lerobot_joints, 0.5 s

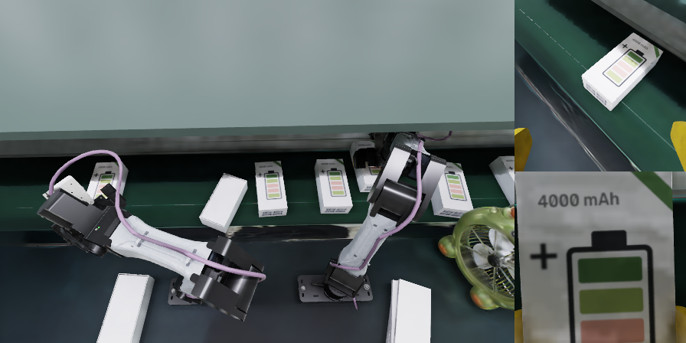R joints -30 111 76 -33 -12 -28, 394 -369 58, 41 0 -91, 0 -100 0, 90. L joints 67 57 48 -29 16 11, 162 449 225, 55 59 -59, 74 -67 2, 94. Camera -138 28 849, 54 0 -84, -2 -100 -1
{"right_j1.pos": -29.9, "right_j2.pos": 111.4, "right_j3.pos": 75.7, "right_j4.pos": -33.0, "right_j5.pos": -11.6, "right_j6.pos": -27.7, "right_grip.pos": 95, "left_j1.pos": 67.2, "left_j2.pos": 57.0, "left_j3.pos": 48.0, "left_j4.pos": -29.0, "left_j5.pos": 16.2, "left_j6.pos": 11.1, "left_grip.pos": 100}

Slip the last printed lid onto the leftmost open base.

{"right_j1.pos": -32.6, "right_j2.pos": 93.8, "right_j3.pos": 72.2, "right_j4.pos": -45.5, "right_j5.pos": -18.6, "right_j6.pos": -27.1, "right_grip.pos": 53, "left_j1.pos": 67.2, "left_j2.pos": 57.0, "left_j3.pos": 48.0, "left_j4.pos": -29.0, "left_j5.pos": 16.2, "left_j6.pos": 11.1, "left_grip.pos": 100}
